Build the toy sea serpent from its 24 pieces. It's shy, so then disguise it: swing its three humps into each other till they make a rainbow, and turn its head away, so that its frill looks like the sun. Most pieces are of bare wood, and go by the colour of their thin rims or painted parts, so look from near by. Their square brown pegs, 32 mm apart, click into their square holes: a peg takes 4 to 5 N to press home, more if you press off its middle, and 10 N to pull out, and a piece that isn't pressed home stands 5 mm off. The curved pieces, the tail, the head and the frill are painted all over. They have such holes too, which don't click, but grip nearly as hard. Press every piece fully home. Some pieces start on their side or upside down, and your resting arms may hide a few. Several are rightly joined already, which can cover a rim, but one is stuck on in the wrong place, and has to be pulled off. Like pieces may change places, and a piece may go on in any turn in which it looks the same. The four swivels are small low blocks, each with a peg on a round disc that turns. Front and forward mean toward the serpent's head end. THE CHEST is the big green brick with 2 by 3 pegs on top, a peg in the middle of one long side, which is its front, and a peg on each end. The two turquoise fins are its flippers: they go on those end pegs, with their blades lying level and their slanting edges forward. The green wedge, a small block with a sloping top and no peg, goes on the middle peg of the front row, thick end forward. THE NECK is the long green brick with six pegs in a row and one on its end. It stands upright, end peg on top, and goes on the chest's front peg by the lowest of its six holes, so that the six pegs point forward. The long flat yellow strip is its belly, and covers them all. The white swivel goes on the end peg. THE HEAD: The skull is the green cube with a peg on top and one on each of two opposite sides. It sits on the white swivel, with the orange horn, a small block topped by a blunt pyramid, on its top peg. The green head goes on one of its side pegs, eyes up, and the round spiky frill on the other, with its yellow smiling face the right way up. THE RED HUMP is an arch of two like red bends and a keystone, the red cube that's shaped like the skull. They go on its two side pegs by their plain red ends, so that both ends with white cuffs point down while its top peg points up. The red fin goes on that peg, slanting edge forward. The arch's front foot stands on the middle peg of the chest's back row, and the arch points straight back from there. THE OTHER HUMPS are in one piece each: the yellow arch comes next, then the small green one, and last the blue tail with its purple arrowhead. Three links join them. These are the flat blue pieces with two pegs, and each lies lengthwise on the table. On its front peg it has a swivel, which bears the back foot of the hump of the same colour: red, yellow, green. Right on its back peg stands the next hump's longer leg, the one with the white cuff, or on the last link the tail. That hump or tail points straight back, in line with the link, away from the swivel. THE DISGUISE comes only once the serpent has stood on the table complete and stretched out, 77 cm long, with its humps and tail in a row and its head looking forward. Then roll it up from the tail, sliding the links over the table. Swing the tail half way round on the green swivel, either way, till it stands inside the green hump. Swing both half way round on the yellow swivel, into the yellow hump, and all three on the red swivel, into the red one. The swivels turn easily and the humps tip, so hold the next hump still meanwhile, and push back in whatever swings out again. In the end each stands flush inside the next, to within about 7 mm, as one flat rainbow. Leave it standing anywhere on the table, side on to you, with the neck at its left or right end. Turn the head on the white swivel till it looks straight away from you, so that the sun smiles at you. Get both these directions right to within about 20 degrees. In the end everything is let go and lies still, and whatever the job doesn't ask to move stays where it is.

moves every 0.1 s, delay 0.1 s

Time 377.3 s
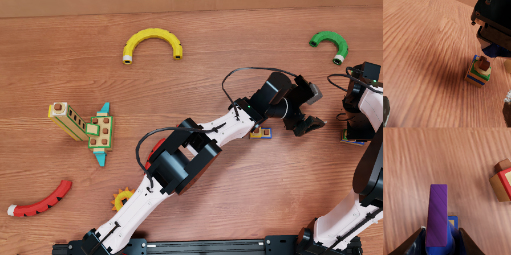C571 R618721319551586489477501403027 L585717335593535504516470406092

R499507500 L498503499
R499507500 L498502500
R499508500499501501490
R499507500
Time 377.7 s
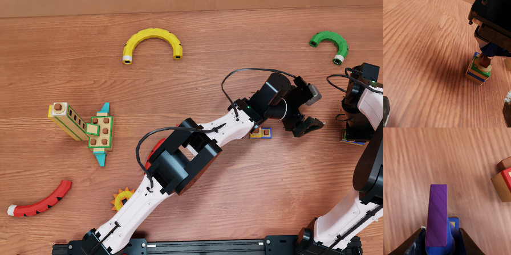C571 R618724319550586488477500403027 L584718335593536504516469406092

R499505500
hold
hold
hold
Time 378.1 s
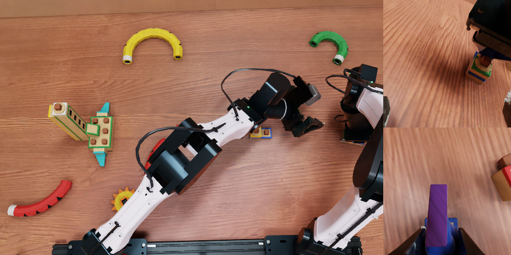C571 R618725319550586487476499403027 L584718335593536504516469406092

hold
L501498500
L501498500
L501498500
hold
L501498500
L501498500
hold
L501498500
hold
R500500501
R500501501
R500500501
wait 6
R501501501
hold
R501501501
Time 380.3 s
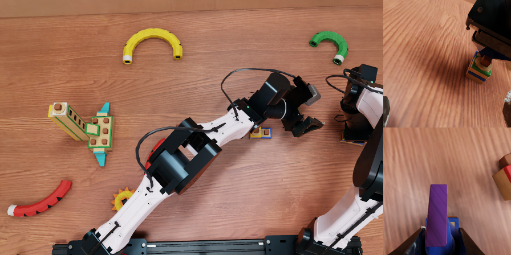C571 R618725319549586486476499403027 L584718335593536504516469406092

R501501501
R501502500
R500503500500500500490
R500504498
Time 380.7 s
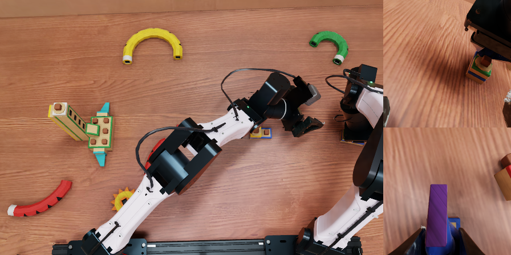C571 R618726320550586487476499403027 L584718335593536504516469406092

R500505497498500501490
R500505497
R500505497
R499504498
R500504498
R500504498
R499504498
R499504498
R500504498
R500504498
R499504498
R500504498
R500504498
R499504498
R499506498500499500490
R499507499502497500490
R497512496500497502490
R493515490497497504490
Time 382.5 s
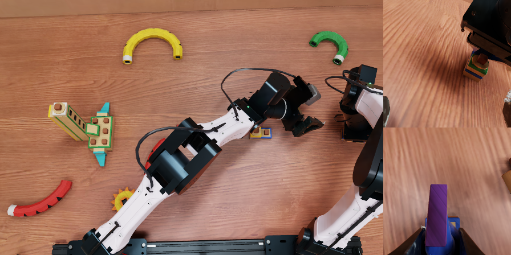C571 R618727321551586490477503403027 L584718335593536504516469406092

R491518488495497506490
R488522486494498507490
R486525484493498509490
R483528483492498511490
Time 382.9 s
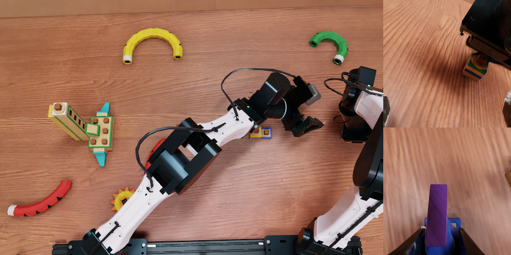C571 R618728321551586490477503403027 L584718335593536504516469406092

R484528483491498511490
R484527483490498511490
R485527484492498511490
R485527484494498512490
R485527484495498511490
R484527482496498510490
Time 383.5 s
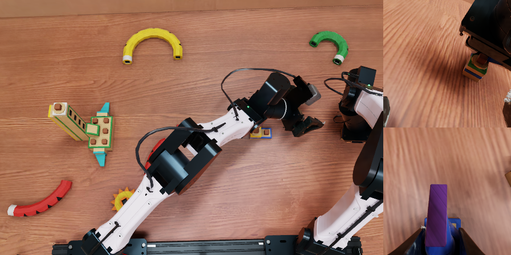C571 R618728321551586490477502403027 L584718335593536504516469406092

R484527482495498509490
R484527482493498508490
R484527482491498508490
R484527482489498508490
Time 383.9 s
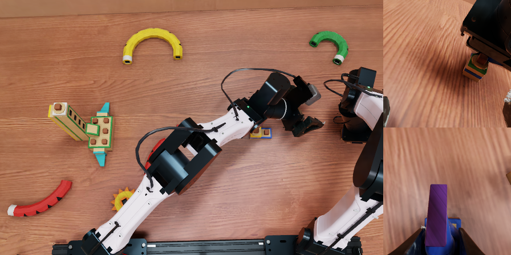C571 R618728321551585492477504403027 L584718335593536504516469406092

R484527482490498509490
R486527484492499510490
R493515489495499506490
R499503495497499501490
R498504495497499501490
R497505495497499502490
R497505495497499502490
R497505495497499502490
R497505495497499502490
R497505495497499502490
R497505495497499502490
R497505495497499502490
R497505495497499502490
R497505495497499502490
R497505495497499502490
R497505495497499502490
R497505495497499502490
R498504497498499501490
R499504499499500501490
R497507497499500502490
R495511495498500503490
R493515493497500505490
R490520491496500506490
R488523490495500508490
R486527487494500509490
R484531486494500510490
R481534484493500512490
R482534484490500513490
R482534485488500513490
